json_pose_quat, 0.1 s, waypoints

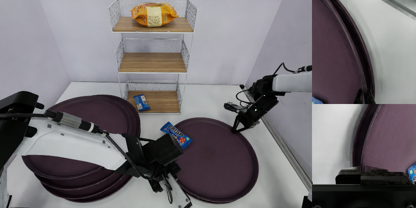R 355 -335 55, -15 49 -86, -48 72 50, 9. L 153 -59 44, 15 -51 -85, -46 72 -51, 6. Camera -84 5 589, 75 0 -66, 1 -100 1
{"right": {"position": [0.355, -0.335, 0.055], "rotation": [0.009, 0.260, -0.928, -0.267], "gripper": 0.009}, "left": {"position": [0.153, -0.059, 0.044], "rotation": [0.004, -0.249, 0.929, -0.275], "gripper": 0.006}}

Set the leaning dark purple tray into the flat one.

{"right": {"position": [0.362, -0.332, 0.044], "rotation": [0.002, 0.258, -0.926, -0.276], "gripper": 0.000}, "left": {"position": [0.159, -0.055, 0.047], "rotation": [0.000, -0.269, 0.920, -0.286], "gripper": 0.000}}
